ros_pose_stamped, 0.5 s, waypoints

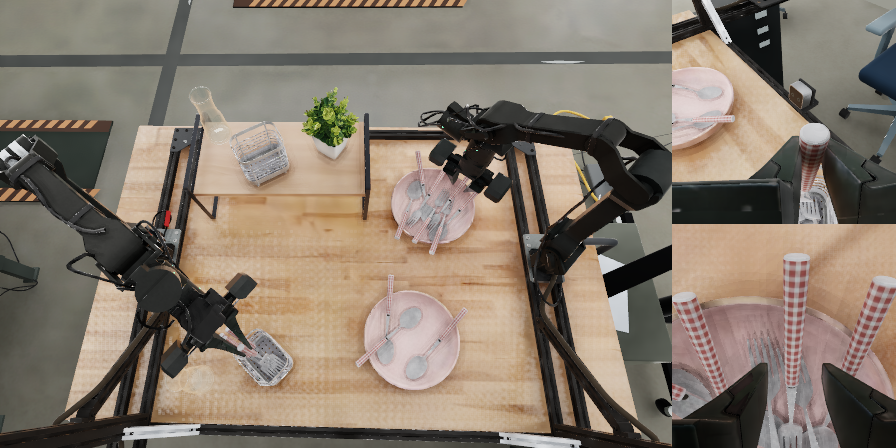R 182 -267 67, -1 0 -100, -62 -78 1, 29. L -219 180 232, -52 -67 -53, -79 61 1, 11. Camera -271 9 910, 38 3 -92, 2 -100 -2
right_pose: {position: {x: 0.1820, y: -0.2674, z: 0.0665}, orientation: {x: 0.944, y: -0.329, z: -0.007, w: 0.001}}
right_gripper: {position: 0.0286}
left_pose: {position: {x: -0.2187, y: 0.1800, z: 0.2316}, orientation: {x: 0.389, y: -0.783, z: 0.212, w: 0.437}}
left_gripper: {position: 0.0107}

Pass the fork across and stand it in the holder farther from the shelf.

right_pose: {position: {x: 0.1818, y: -0.2674, z: 0.0381}, orientation: {x: 0.944, y: -0.330, z: -0.007, w: 0.001}}
right_gripper: {position: 0.0282}
left_pose: {position: {x: -0.2214, y: 0.1764, z: 0.1804}, orientation: {x: 0.391, y: -0.788, z: 0.209, w: 0.428}}
left_gripper: {position: 0.0000}
